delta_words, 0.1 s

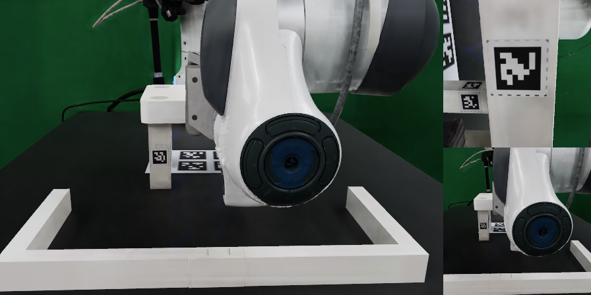R 25 112 552, -8 8 99, -1 -100 8, 53. Camera 232, 0 28 96, 100 -1 0

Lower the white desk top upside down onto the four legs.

R right 4 up 12 near 31 tipnear 5 ccw 1 tipright 1 open 1
